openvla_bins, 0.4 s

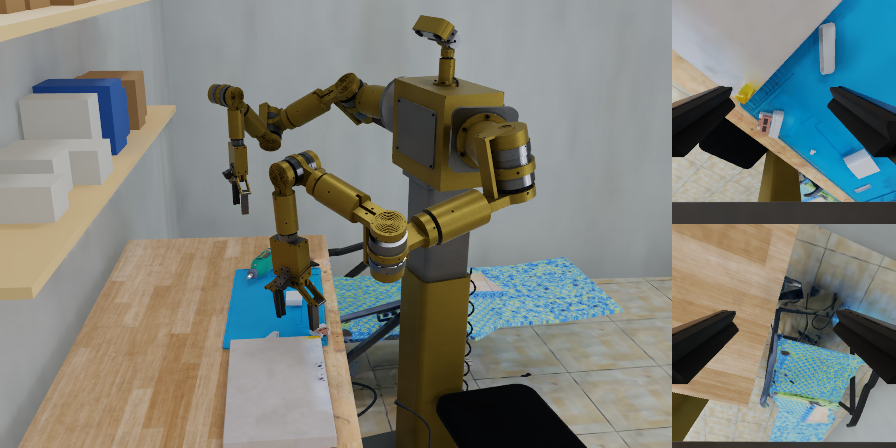R -312 -44 2355, 1 94 35, -38 -32 87, 91. L -90 237 1693, 7 91 41, -78 -20 59, 91. Camera 853, 0 -94 -34

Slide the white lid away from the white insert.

128 128 128 128 128 128 255 88 127 129 115 95 128 255
